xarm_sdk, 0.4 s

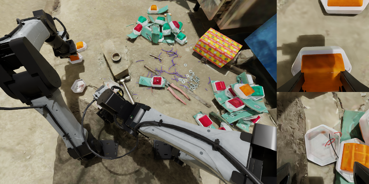R 185 137 82, 34 60 -72, 79 -60 -13, 75. L 485 379 59, 29 8 -95, 34 -94 3, 38. Camera 62 -2 563, 37 0 -93, 1 -100 1
right.set_servo_cartesian([184.8, 137.0, 81.6, -170.1, -42.8, 46.3])
right.set_gripper_position(648)
left.set_servo_cartesian([485.4, 378.6, 59.0, 178.3, -17.6, 20.3])
left.set_gripper_position(327)

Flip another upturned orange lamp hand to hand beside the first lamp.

right.set_servo_cartesian([180.8, 132.6, 73.2, -170.0, -41.3, 46.8])
right.set_gripper_position(643)
left.set_servo_cartesian([492.3, 382.1, 54.9, 179.8, -18.3, 19.9])
left.set_gripper_position(0)
